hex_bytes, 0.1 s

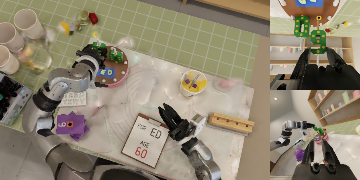R 84 781 150, -61 -9 79, 64 54 55, 17. L -112 768 335, 17 60 78, -98 -1 21, 40. Camera 924, 0 97 25, 100 0 0

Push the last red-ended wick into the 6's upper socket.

800800800800800800C7380A80280A800800800FFF
